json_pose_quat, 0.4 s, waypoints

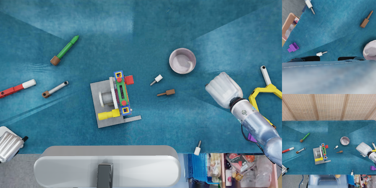R 386 -293 230, -13 -6 -99, 73 67 -13, 35, tips -17 92 118, -34 117 143, -35 76 91, -47 74 74, -61 70 60. L 204 452 20, -9 -14 -99, 83 -55 0, 34, tips 9 93 120, 30 118 147, 31 83 91, 43 84 73, 56 79 58. Camera 235 -33 1152, 16 0 -99, 1 -100 0
{"right": {"position": [0.386, -0.293, 0.230], "rotation": [0.045, -0.404, -0.912, 0.054], "gripper": 0.035, "thumb": [-0.017, 0.092, 0.118], "index": [-0.034, 0.117, 0.143], "middle": [-0.035, 0.076, 0.091], "ring": [-0.047, 0.074, 0.074], "little": [-0.061, 0.070, 0.060]}, "left": {"position": [0.204, 0.452, 0.020], "rotation": [0.040, 0.878, 0.471, -0.070], "gripper": 0.034, "thumb": [0.009, 0.093, 0.120], "index": [0.030, 0.118, 0.147], "middle": [0.031, 0.083, 0.091], "ring": [0.043, 0.084, 0.073], "little": [0.056, 0.079, 0.058]}}

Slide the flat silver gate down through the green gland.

{"right": {"gripper": 0.040}, "left": {"position": [0.207, 0.453, 0.009], "rotation": [0.040, 0.879, 0.471, -0.070], "gripper": 0.035, "thumb": [0.009, 0.094, 0.120]}}
